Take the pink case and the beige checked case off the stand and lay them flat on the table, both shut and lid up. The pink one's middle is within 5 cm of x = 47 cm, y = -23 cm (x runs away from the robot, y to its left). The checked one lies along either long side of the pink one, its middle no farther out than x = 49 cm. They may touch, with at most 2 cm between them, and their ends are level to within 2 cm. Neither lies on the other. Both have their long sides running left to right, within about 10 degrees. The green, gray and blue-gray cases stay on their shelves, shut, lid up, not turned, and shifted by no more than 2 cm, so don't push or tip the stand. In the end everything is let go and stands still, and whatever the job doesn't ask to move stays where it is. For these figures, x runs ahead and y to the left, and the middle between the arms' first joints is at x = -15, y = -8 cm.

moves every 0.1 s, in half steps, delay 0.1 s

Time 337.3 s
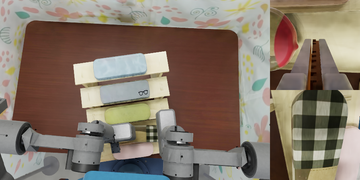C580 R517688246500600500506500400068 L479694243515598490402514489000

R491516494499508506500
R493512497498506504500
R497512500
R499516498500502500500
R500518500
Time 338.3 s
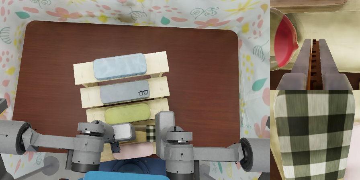C580 R515697245496600499500499400068 L479694243515598490402514489000

R499518498
R499512498
R500512500
R500516500
R500518500
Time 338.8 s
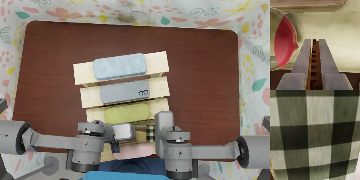C580 R515701245496600499500499400068 L479694243515598490402514489000

R500520500
R500512500
R500502500500500500495
R500500500500500500495
R500500500500500500490
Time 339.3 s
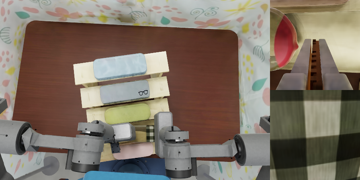C580 R515703245496600499500499400064 L479694243515598490402514489000

R500500500500500500490
R500500500500500500490
R500500500500500500495
R500500500500500500495
R500500500500500500495
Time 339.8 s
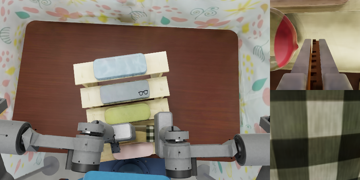C580 R515703245496600499500499400062 L479694243515598490402514489000

R500500500500500500505
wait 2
R500486497 L491500491497502500500
R500472497 L483498483493502500500
R507460500497496495500 L473500472487500499500
R513452498494492492500 L466504462484500499500
